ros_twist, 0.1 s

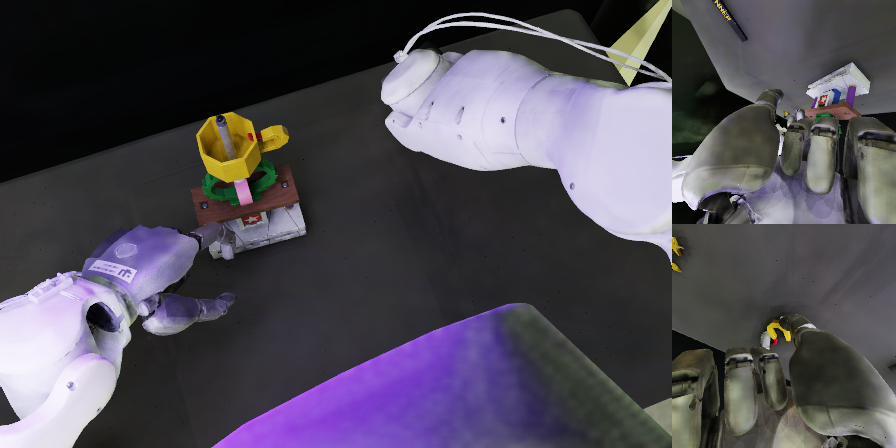R 593 -266 12, -8 -24 -97, -95 31 0, 25, tips -29 -79 199, -25 -110 197, -14 -76 99, 6 -79 90, 22 -88 79. L 421 70 141, -5 -42 -90, 95 -30 9, 40, tips -47 72 197, -44 120 198, -18 73 100, 1 74 93, 22 80 85. Camera 187 29 789, 35 -14 -93, -37 -93 0

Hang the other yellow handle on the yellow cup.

right_twist: {linear: {x: 0.001, y: -0.006, z: 0.007}, angular: {x: 0.00, y: 0.00, z: 0.00}}
right_gripper: {position: 0.000}
right_thumb: {thumb_x: 0.000, thumb_y: 0.000, thumb_z: 0.000}
right_index: {index_x: 0.000, index_y: 0.000, index_z: 0.000}
right_middle: {middle_x: 0.000, middle_y: 0.000, middle_z: 0.000}
right_ring: {ring_x: 0.000, ring_y: 0.000, ring_z: 0.000}
right_little: {little_x: 0.000, little_y: 0.000, little_z: 0.000}
left_twist: {linear: {x: 0.000, y: 0.000, z: 0.000}, angular: {x: 0.00, y: 0.00, z: 0.00}}
left_gripper: {position: 0.042}
left_thumb: {thumb_x: 0.000, thumb_y: 0.000, thumb_z: 0.000}
left_index: {index_x: 0.000, index_y: 0.000, index_z: 0.000}
left_middle: {middle_x: 0.000, middle_y: 0.000, middle_z: 0.000}
left_ring: {ring_x: 0.000, ring_y: 0.000, ring_z: 0.000}
left_little: {little_x: 0.000, little_y: 0.000, little_z: 0.000}
